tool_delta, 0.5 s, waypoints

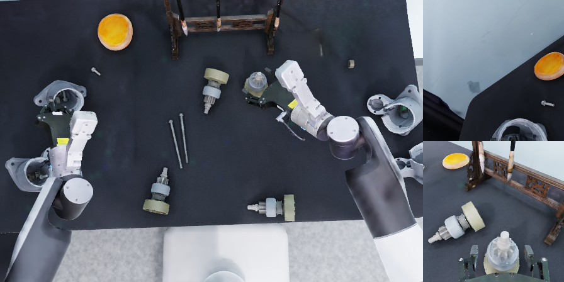R 84 806 278, -61 47 64, 73 0 69, 69. L -408 766 223, -36 26 90, 74 66 11, 8. Camera 868, -4 99 16, 100 4 0

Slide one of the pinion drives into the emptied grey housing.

R501500500499501499446 L500500500500500500492
